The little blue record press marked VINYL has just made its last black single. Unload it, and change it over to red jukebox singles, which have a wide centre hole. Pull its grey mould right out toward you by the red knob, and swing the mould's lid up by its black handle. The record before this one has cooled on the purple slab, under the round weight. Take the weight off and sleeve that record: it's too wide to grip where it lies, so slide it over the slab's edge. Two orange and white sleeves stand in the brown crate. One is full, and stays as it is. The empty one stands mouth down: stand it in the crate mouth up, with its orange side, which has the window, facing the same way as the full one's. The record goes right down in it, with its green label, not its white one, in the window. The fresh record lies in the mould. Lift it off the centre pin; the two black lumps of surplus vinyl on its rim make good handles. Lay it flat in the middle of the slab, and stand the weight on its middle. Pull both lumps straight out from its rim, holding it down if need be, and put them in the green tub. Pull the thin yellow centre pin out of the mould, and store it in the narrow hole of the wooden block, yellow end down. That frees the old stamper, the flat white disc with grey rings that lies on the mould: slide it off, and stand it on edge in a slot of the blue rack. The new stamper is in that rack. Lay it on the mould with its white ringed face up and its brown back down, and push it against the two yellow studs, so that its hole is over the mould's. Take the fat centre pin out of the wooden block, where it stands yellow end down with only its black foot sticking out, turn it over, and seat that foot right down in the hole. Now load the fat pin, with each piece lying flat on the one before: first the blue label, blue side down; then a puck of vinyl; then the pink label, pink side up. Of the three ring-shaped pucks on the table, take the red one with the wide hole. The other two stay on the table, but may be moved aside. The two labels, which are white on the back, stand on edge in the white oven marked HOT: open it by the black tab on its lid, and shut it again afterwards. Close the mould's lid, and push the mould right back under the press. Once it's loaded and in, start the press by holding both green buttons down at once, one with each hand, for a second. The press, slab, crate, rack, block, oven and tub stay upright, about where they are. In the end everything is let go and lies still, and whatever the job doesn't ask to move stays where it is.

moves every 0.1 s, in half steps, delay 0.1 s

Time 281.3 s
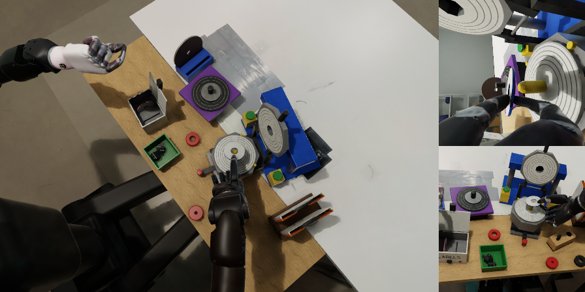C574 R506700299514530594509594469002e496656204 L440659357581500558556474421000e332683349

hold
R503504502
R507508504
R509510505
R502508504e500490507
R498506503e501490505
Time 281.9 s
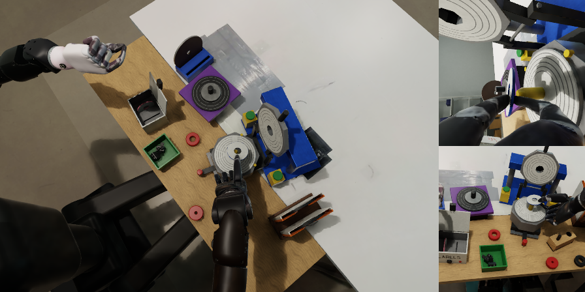C574 R508701300515530594508595469002e496656205 L440659357581500558556474421000e332683349

hold
hold
hold
hold
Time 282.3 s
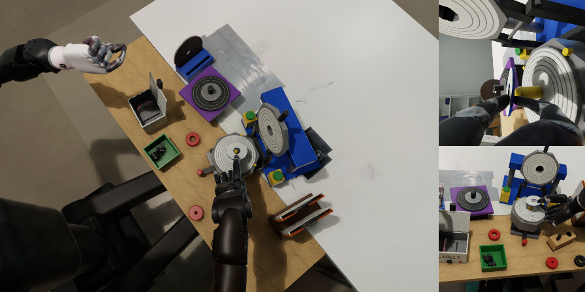C574 R508701300514530594509595469002e496655205 L440659357581500558556474421000e332683349

hold
R497504501
R496508500
R496512500
R497516501
R497520501
R496520500
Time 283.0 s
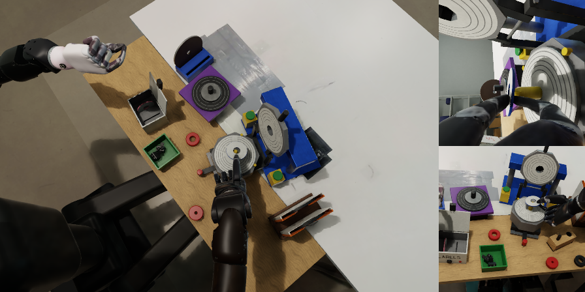C574 R508702300514529594509595469002e496655205 L440659357581500558556474421000e332683349

R497520498e501498503
R497520498e501498503
R501512498
hold
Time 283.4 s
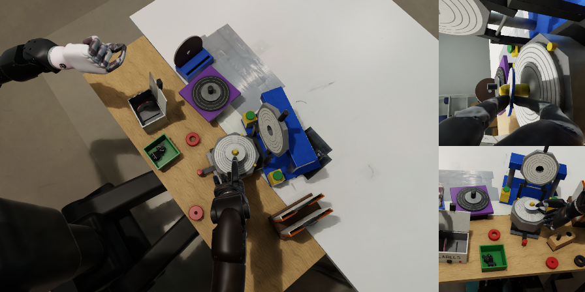C574 R507706300514530594509594468002e496656206 L440659357581500558556474421000e332683349

hold
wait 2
R498500499500500500514
R498500499500500500514
R500500500500500500508
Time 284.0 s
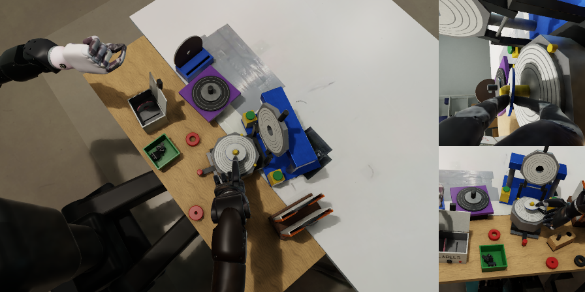C574 R507706300515530594509594468007e496656206 L440659357581500558556474421000e332683349

hold
hold
hold
R499500490
R500500481
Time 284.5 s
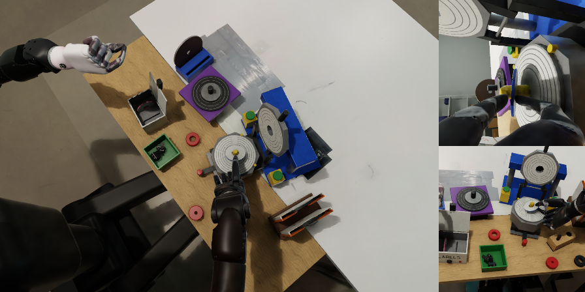C574 R507706300514530594509594468007e496656205 L440659357581500558556474421000e332683349

R501500475
R506502471
R503494460
R501486447499500497500
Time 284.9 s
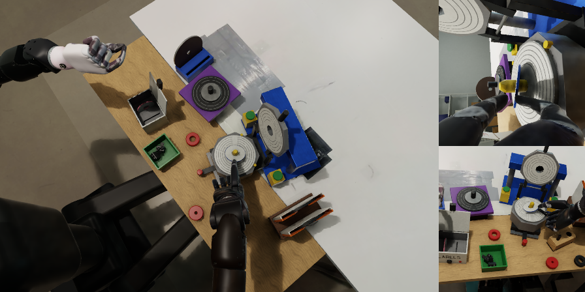C574 R506705295513530594509595469007e496655201 L440659357581500558556474421000e332683349

R502470457505498484506
R506462471511496474506
R500458484514490469507
R497458489514488469506
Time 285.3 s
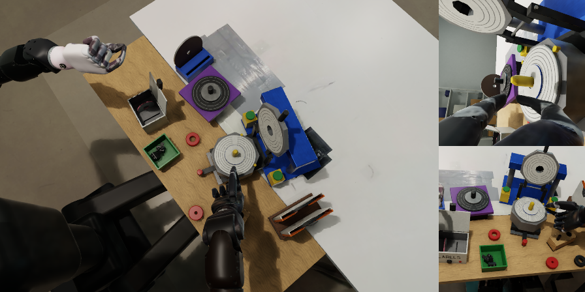C574 R506698291513522597526594476011e497653193 L440659357581500558556474421000e332683349

R495460490515488467508
R490464489515486467506
R488470488514484469507e499490471
R489474487513484470506
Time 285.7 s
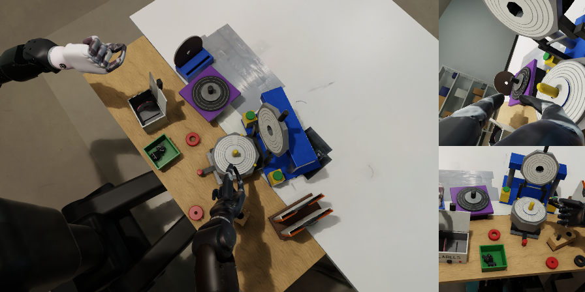C574 R504690290507509599547588488016e497652188 L440659357581500558556474421000e332683349

R492476486511482469508
R491474488511482469507
R491482488511480469508
R488484488510478471506
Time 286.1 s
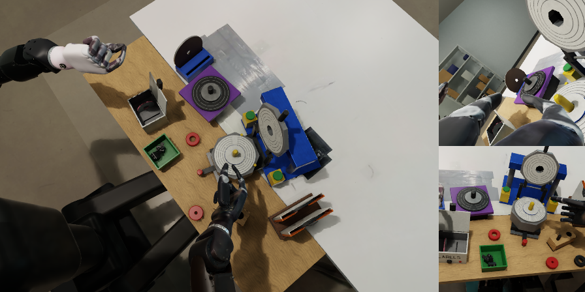C574 R502683290492497600568573507023e496650183 L440659357581500558556474421000e332683349

R490492489509480473507
R491494492510478471506
R491500495509478473507
R495506497509478473506
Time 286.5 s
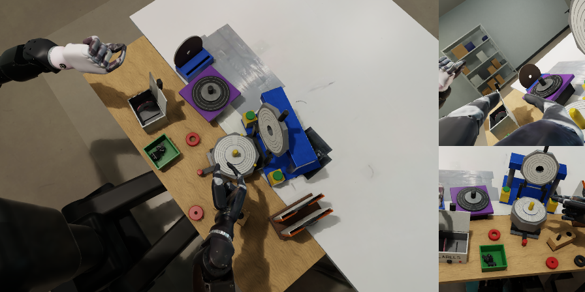C574 R498680289474493596579556526028e496651181 L440659357581500558556474421000e332683349

R496512500509476473508
R496516502508476475507
R497518505506478474507
R493518508506476474506
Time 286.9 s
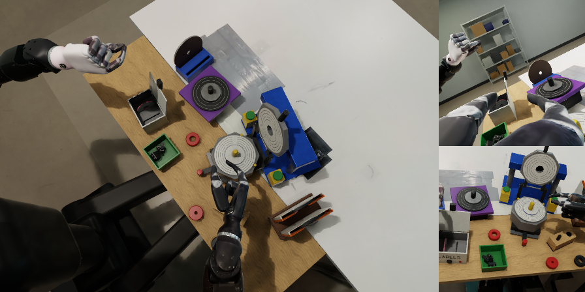C574 R497681289456494590583536543033e496653181 L440659357581500558556474421000e332683349

R490516508506474474507
R492516509506474474506
R492516509505474473507e499520521
R491516511503474472506e500518523
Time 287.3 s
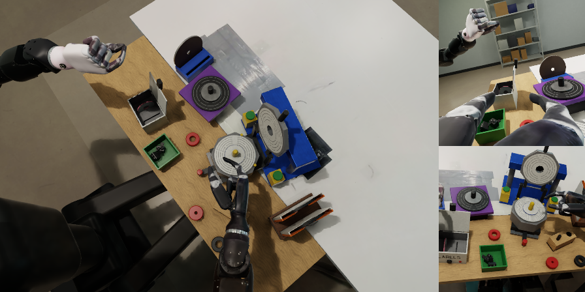C574 R494684290439501579578518560038e496655184 L440659357581500558556474421000e332683349

R493514512504476474508
R491514511502474473506
R490512513501474471507
R492508514501474471506
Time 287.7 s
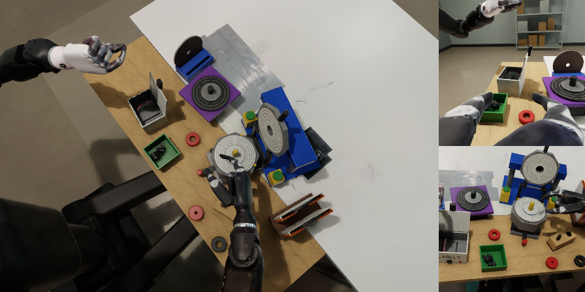C574 R493687292427513567567502574043e496656189 L440659357581500558556474421000e332683349

R489506514500474469508e499510532
R489508514498474468506e498512531
R488506516498476473507
R487510513496476472506
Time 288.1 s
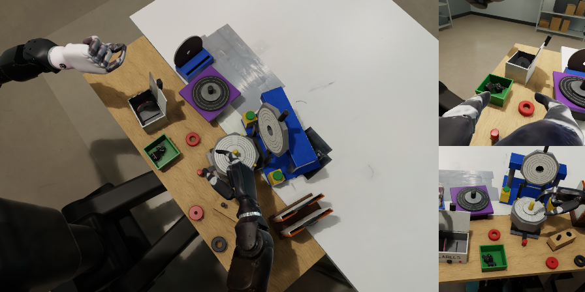C574 R491689293421531552552491585049e496656195 L440659357581500558556474421000e332683349

R485506517496476467508
R487504518496476467506e499498537
R486508520494476466507e496504537
R483514525495478469506
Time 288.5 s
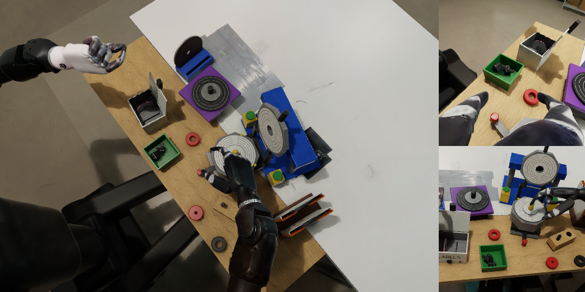C574 R489691295423552537534484593054e496655201 L440659357581500558556474421000e332683349

R479526527493478468507
R478526529494478466506
R478528533494480466506
R476530537496482465505e489506549
